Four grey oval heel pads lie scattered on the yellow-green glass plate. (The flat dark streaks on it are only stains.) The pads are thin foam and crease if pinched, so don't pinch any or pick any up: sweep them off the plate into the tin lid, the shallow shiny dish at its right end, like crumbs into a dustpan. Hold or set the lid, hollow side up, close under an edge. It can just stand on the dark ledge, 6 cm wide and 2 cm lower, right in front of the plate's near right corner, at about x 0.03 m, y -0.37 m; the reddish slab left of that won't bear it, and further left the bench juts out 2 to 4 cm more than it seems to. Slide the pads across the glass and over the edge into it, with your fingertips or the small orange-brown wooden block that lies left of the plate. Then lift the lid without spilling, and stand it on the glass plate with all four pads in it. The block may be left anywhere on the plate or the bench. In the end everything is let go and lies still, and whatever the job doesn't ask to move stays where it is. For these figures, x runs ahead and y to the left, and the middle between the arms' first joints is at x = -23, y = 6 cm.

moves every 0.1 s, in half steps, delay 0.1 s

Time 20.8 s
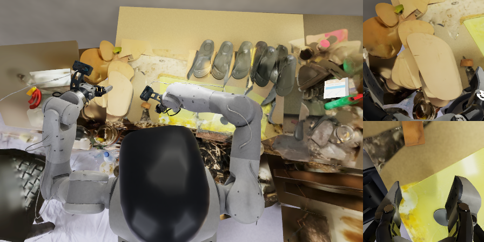C573 R467777357461591517541501591063e552678312 L414723365525557578594504467126e381732254

R432506519502488500500
R455506511500492500500
R466504506500494502500e456500493
R485502505e473492494
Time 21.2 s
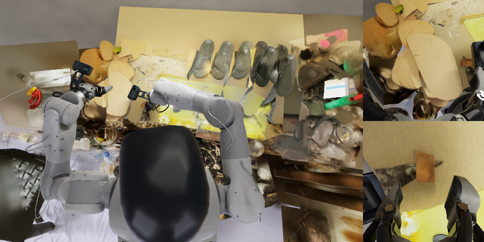C573 R456778359459590514535501594063e540681312 L414723365525557578594504467126e381732254

R501502508
R505500507
R505500503
R505500503
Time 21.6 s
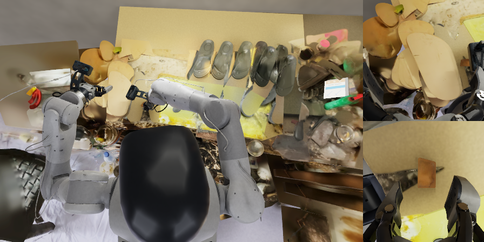C573 R455778360459590514534500594063e537680312 L414723365525557578594504467126e381732254

hold
hold
hold
R494510503502500498487
R489518506502498498487
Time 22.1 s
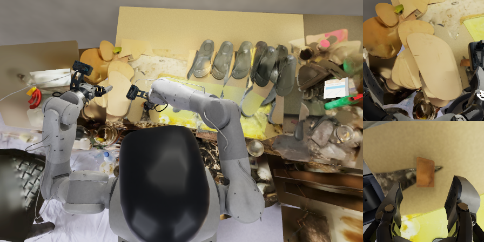C573 R456778361460590515534499594058e537681312 L414723365525557578594504467126e381732254

R486522502500498500492
R492518503e500530502
R494514501e505528503
R491512497
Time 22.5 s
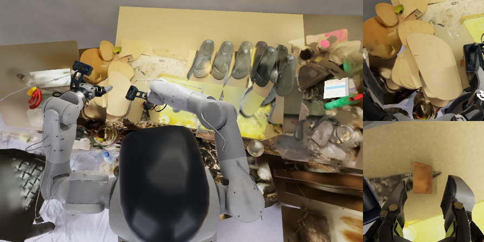C573 R454782362460591515533498594051e535685312 L414723365525557578594504467126e381732254

R493514497
R496514499
R496514499
R498508498498500500475e504518501
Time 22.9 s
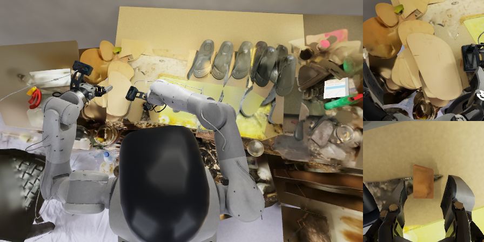C573 R454784362460590515533499594051e535687312 L414723365525557578594504467126e381732254

R498504498498500500475e506514501
R493500497498502502484
R496500499500500502495
R497500496500500500495
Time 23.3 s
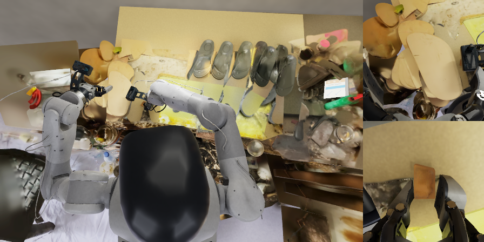C573 R454784362460590515533499594030e536689312 L414723365525557578594504467126e381732254

R497500496500500500495
R497500496500500500483
R498498498
hold
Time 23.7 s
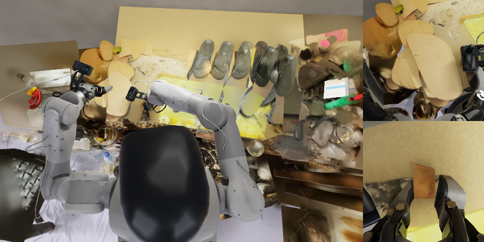C573 R454785362460591515533499594030e536688312 L414723365525557578594504467126e381732254

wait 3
R504484501500516500490
R510468500500534500490
R520466501500540500490
R526474500500540500490
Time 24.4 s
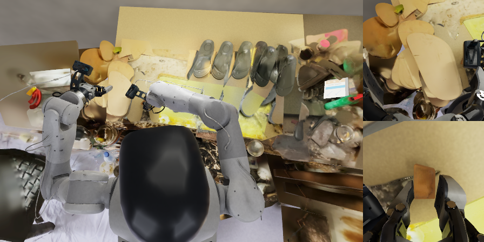C573 R456780362464590523552499585030e540686312 L414723365525557578594504467126e381732254

R543486501498546500490e548500506
R553494501498550502490e554512507
R561504498498554502490
R560506494498556500490
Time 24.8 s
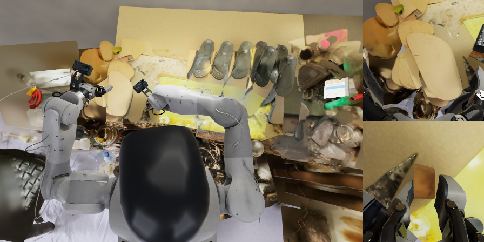C573 R467778364475590535580499560030e548686313 L414723365525557578594504467126e381732254

R558508497498556500490
R554510497498554502490
R542518495498544502490
R530524495498534500490
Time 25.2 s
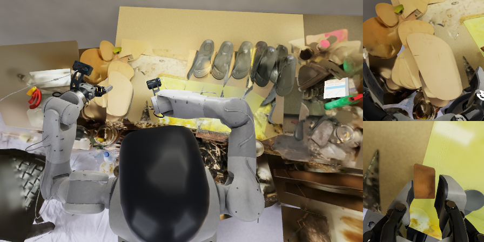C573 R479779364490590542597499525030e553690314 L414723365525557578594504467126e381732254

R513526494498520500490
R506522497498510500490
R504512501500504500531
R505506503500502500531
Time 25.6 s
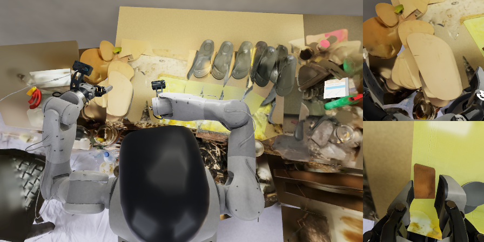C573 R480783363493590542599500516036e554694314 L414723365525557578594504467126e381732254

R504504501500500500524
R504504501500500500506
R504504499
R502504500
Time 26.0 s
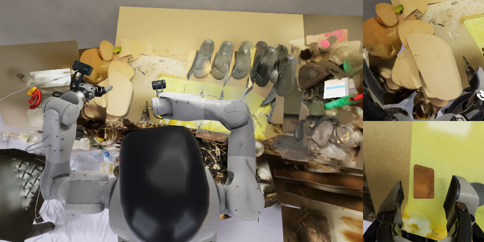C573 R481783363493590543599500516060e554694314 L414723365525557578594504467126e381732254

R502504500
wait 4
R500498500500480500506
R498496502500460498506
R505492505502446498512
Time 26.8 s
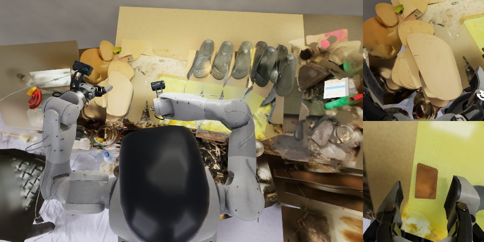C573 R480783363487591540595500530065e555691314 L414723365525557578594504467126e381732254

R505492505502438498509
R509494503502446498511
R507496505502454498507
R505498505500458498500
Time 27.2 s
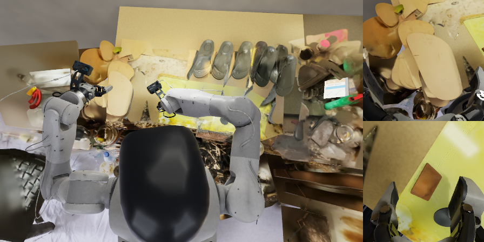C573 R479783363471590532575500566079e557684313 L414723365525557578594504467126e381732254

R505498505500460498500
R505498507502452500493
R505500505502442500493
R506502509502442500491e502518502
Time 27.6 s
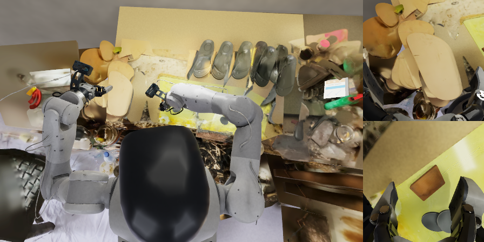C573 R478783363462590519545500589073e558683313 L414723365525557578594504467126e381732254

R504502510502444500494e496526503
R499504504500458500495
R497500505500470500500
R496500503500484500476
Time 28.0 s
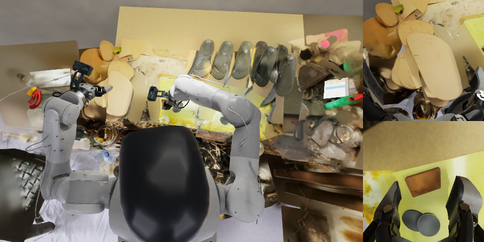C573 R479783363458591506513500599067e557686313 L414723365525557578594504467126e381732254

R499500504500496500477
R498500500500500502486
hold
hold
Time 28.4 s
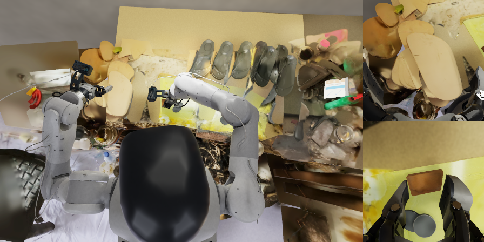C573 R479783364458590506511499599045e556686313 L414723365525557578594504467126e381732254

hold
hold
R498500498500500500483
R498498500500500500483
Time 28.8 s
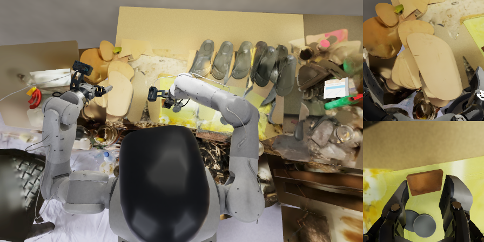C573 R479784364458590506511499599044e556686313 L414723365525557578594504467126e381732254

R500498500500500500485
R500498500500500500485
R500498500500500500485
hold
R507494481500490500490
R514490461500482500490
R516494459500480500490
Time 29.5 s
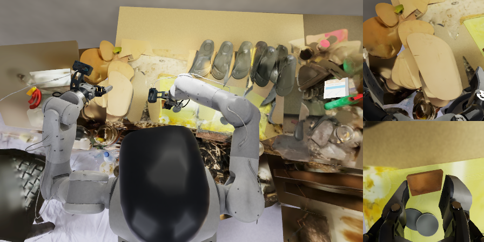C573 R479783360457590503505499600044e558685313 L414723365525557578594504467126e381732254

R516502461500480500490
R523506482500490500490
R530506499
R549502514
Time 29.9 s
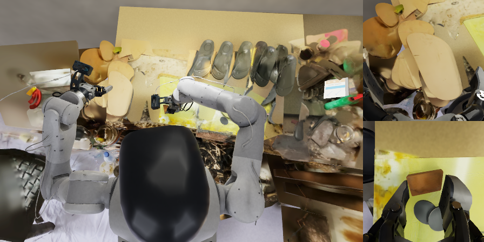C573 R484783355457590499497499600044e563683312 L414723365525557578594504467126e381732254

R562502518e545510493
R573502523e551514490
R566500520
R566500520
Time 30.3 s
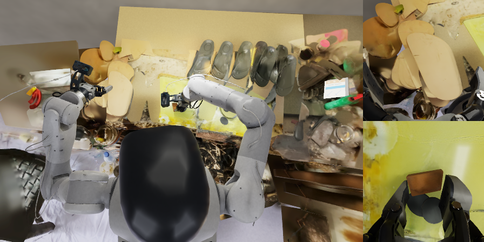C573 R497783359457590499496500600044e571684311 L414723365525557578594504467126e381732254

R569500523
R573500526
R573500524
R573500524e536514486
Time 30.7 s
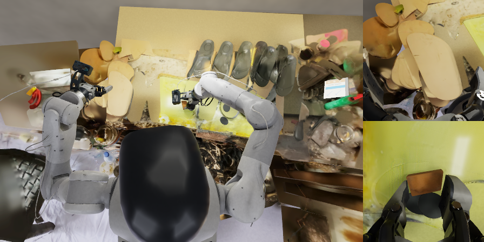C573 R510783362457590499496500600044e578685308 L414723365525557578594504467126e381732254

R573500524e534516486
R569500523
R571502523
R566502522
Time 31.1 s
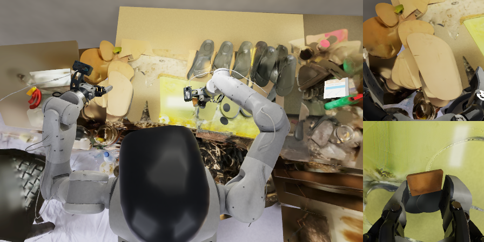C573 R524783367457590499496499600044e584687306 L414723365525557578594504467126e381732254

R562502520
R545502517500504500490
R533502515500508500490
R515502506
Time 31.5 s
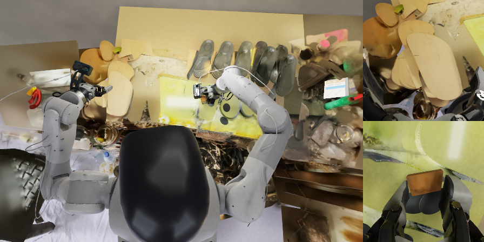C573 R534783370457590500498499600044e586688305 L414723365525557578594504467126e381732254

R509502503
R504502499
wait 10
R495500497
R490500491
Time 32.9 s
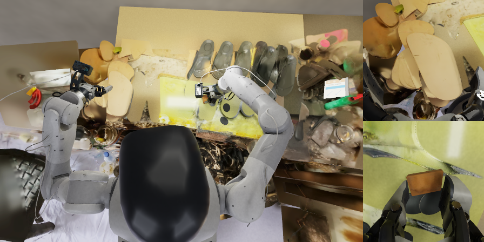C573 R535783370457590501500499600044e587688304 L414723365525557578594504467126e381732254

R495500483500496500490
R500500474498492500490
R514500486498490500490e502488498
R524500498500490500490e496492503
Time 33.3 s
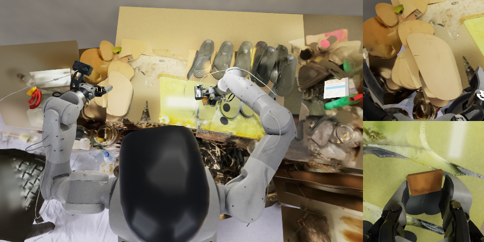C573 R534783367457590499497499600044e588687304 L414723365525557578594504467126e381732254

R549502512
R564502520
R571502525500506500490
R575502524500508498490
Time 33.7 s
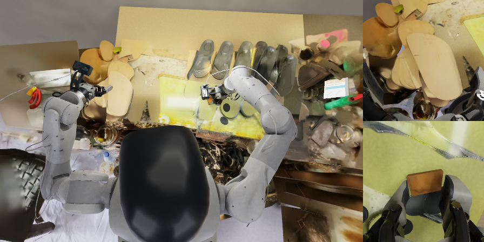C573 R544783369455589498494500600044e588686304 L414723365525557578594504467126e381732254

R575504526501522494490
R565502526501536494490
R556502519499540496490
R551502514500538498490
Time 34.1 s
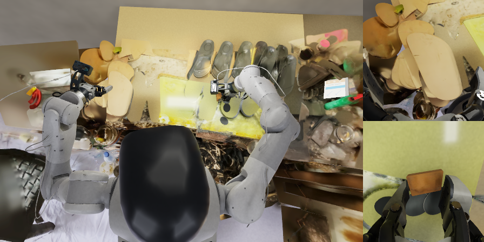C573 R556783375457590508516499599044e589683303 L414723365525557578594504467126e381732254

R548502510500536498490
R550502506500538498490
R547502502500538498490
R544500499500538500490
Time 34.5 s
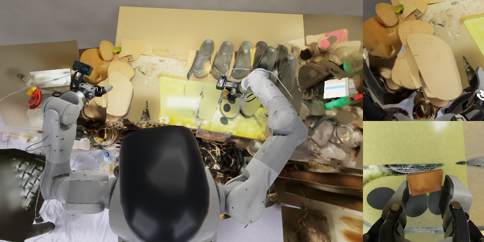C573 R566784377462590519543499590044e594681299 L414723365525557578594504467126e381732254

R542498495500536500490
R543498493498536500490
R545498491500538500490
R546498486500538500490
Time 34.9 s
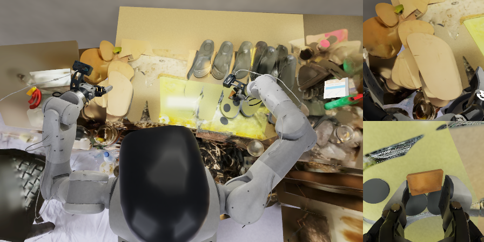C573 R576784376469591529567499574044e600679294 L414723365525557578594504467126e381732254

R545498478500538500490
R547498476500538500490
R544498472500536502490e541504453
R542498473500538502490e541508451
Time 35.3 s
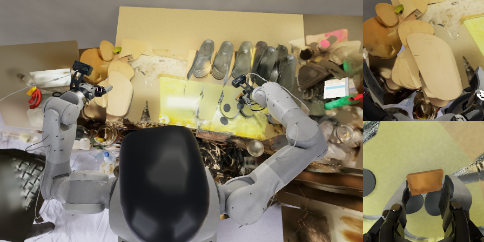C573 R587784372479591537585499553044e607677286 L414723365525557578594504467126e381732254

R534498472500538502490
R530498471500536502490
R527498467500536500490
R527498465500538500490
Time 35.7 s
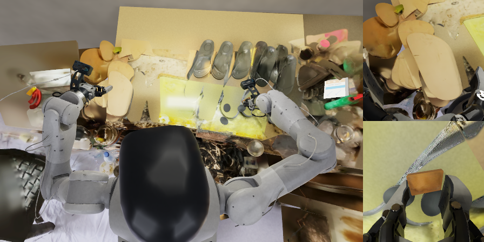C573 R595784366490590541596499527044e613679277 L414723365525557578594504467126e381732254

R522498464500538502490
R520498464500538502490e527522453
R518498463500536502490e524526451
R512498462500536502490
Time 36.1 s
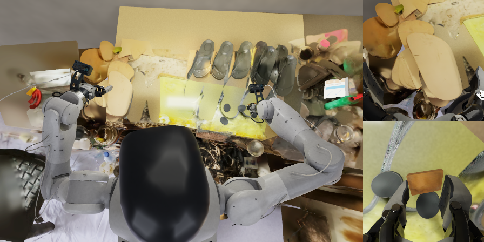C573 R601784358502590543600499499044e618681268 L414723365525557578594504467126e381732254

R507498466500528502490
R501498471500520502490
R502498486500510502490
R498498498
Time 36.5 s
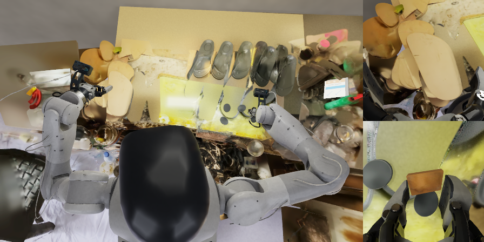C573 R603784352508591541598499483043e620684262 L414723365525557578594504467126e381732254

hold
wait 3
R498498476502506500490
R498496452502512500490
R490498439500502500490
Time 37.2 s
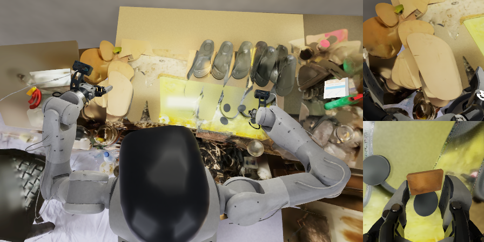C573 R603784347510590541598499478043e621688256 L414723365525557578594504467126e381732254

R486498441500488502490
R489496443500484502490
R491496445503486504490
R491496447503490506490e471586399
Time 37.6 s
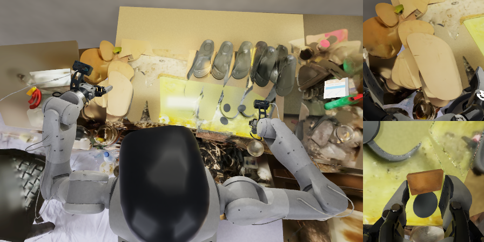C573 R602784334506591541599498490044e622703237 L414723365525557578594504467126e381732254

R503496443503490504490e474542415
R511498441500494500490
R511498445
R506496465
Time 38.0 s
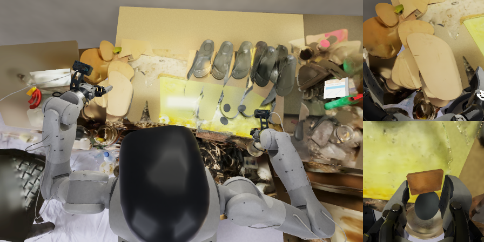C573 R602784324503591542600499494043e617713222 L414723365525557578594504467126e381732254

R506496473
R508496474
R506498477
R505498481
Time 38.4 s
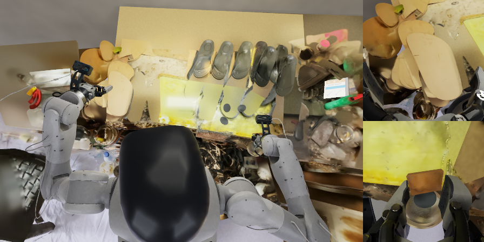C573 R603784317503591542600500494043e613715214 L414723365525557578594504467126e381732254

R506498485
R506498487
R505496493
R503490495
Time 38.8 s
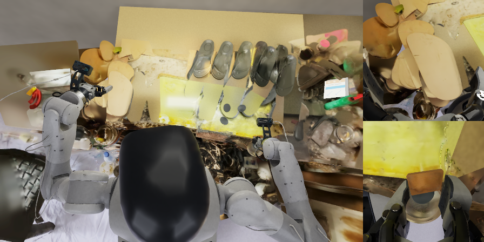C573 R604784315503591542600500494043e611716211 L414723365525557578594504467126e381732254

R503484495
R504488497e501490494
R502494502e504490497
R502496502
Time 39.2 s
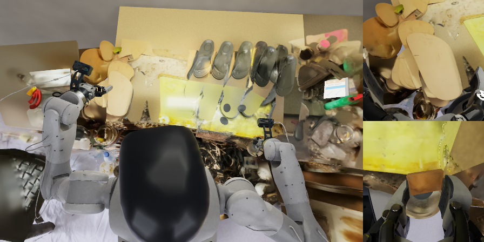C573 R604782314503591542600500494043e611715209 L414723365525557578594504467126e381732254

R502496502
hold
hold
hold
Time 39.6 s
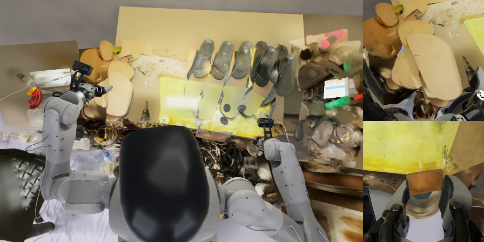C573 R604782314503591542600499494043e611715210 L414723365525557578594504467126e381732254

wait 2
R487486506502486500490
R472472513502474500490
R457476519500466500490
R445486525500462500490
R426496532500452500490
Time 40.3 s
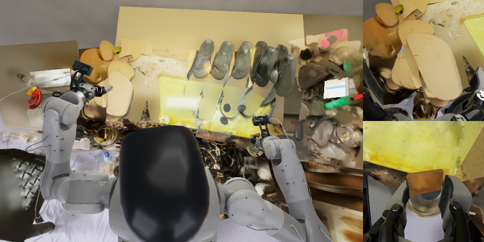C573 R596777318493590542599499517043e614712215 L414723365525557578594504467126e381732254

R413500537500444500490e544452580
R409502539500440500490e543440598
R410506535498440498490
R410508535498440498490
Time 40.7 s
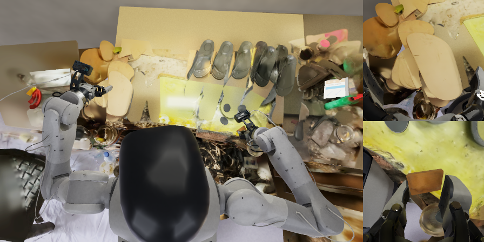C573 R576777326476590537583499556043e621702233 L414723365525557578594504467126e381732254

R409506537498440498490
R413506539498442498490
R415508536500442498490
R428516530499448496490
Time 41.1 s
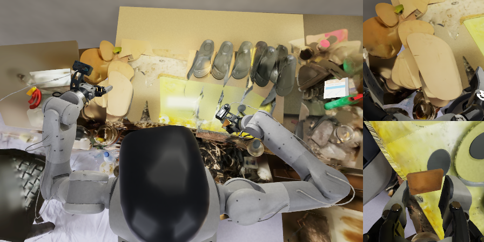C573 R556777334462590523551500586043e621691257 L414723365525557578594504467126e381732254

R440520528499454496490e467488597
R457520523500468498490e473504567
R468518517498478500490
R487512508498488500490
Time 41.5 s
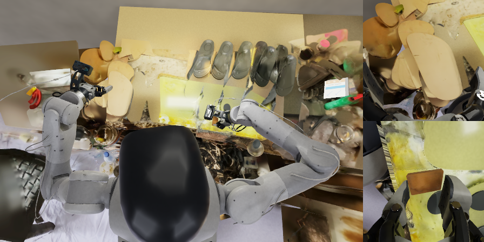C573 R546781337459590512528500596043e616688273 L414723365525557578594504467126e381732254

R497504507
hold
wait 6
R506508499
R512516500
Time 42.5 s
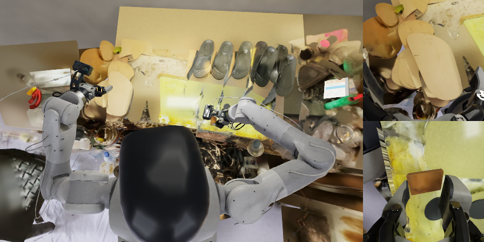C573 R545782338458590512526500597043e615688275 L414723365525557578594504467126e381732254

R520514499
R526508496
R546504496
R564500498
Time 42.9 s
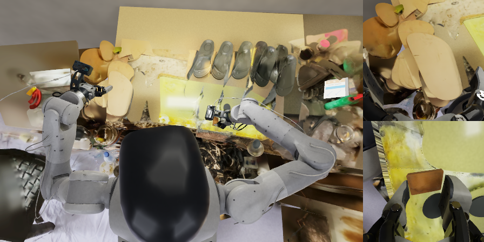C573 R550783338458590511525500597043e617689272 L414723365525557578594504467126e381732254

R573500502502510498490
R572500504502518498490
R571500502500528500490
R573500500500536500490e519524440
